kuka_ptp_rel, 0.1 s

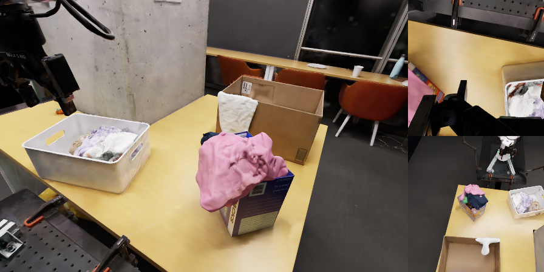R joints 1 -43 -1 -156 -2 120 -11, 353 -1 444, 13 0 -99, -20 98 -3, 88. Camera 186 -432 626, 74 43 -52, 53 -85 5

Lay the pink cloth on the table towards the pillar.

PTP_REL {A1 -0.84, A2 2.47, A3 -0.27, A4 1.47, A5 -0.77, A6 0.83, A7 0.07}
GRIP(55.7)
